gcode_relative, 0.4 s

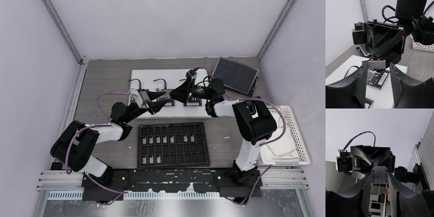R 320 -8 238, 16 98 11, 9 10 -99, 24. L 299 23 251, 42 -86 28, -88 -47 -12, 33. Camera -168 15 963, 50 2 -87, 0 -100 -2

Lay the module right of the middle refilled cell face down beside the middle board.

T1 G91 G1 X12.0 Y-5.3 Z-9.4 A-4.2 B-6.2 C-2.2 S13.2
T2 G91 G1 X-30.3 Y21.8 Z21.1 A-1.5 B-4.2 C-1.0 S32.6
